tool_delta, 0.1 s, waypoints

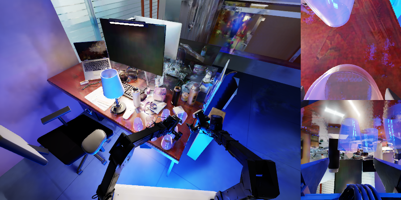R 291 720 480, -46 50 73, -84 0 -54, 87. L 163 786 448, 45 78 43, 69 0 -72, 85. Camera 846, 0 73 69, 100 0 0

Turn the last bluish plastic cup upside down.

R499499512500499501501 L513500484499502500503
